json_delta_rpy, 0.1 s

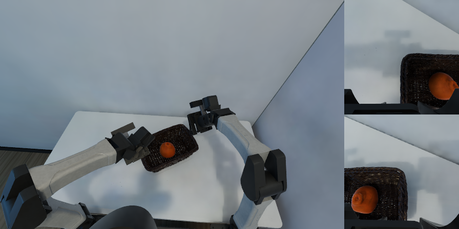R 412 -145 155, 43 39 -81, 48 -86 -15, 57. L 266 124 154, 54 17 -82, 49 -86 14, 56. Camera -52 -34 834, 65 2 -76, 5 -100 2

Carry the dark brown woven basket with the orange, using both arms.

{"right": {"position": {"x": 0.4, "y": 0.4, "z": 0.3}}, "left": {"position": {"x": 0.2, "y": 0.0, "z": 0.4}}}
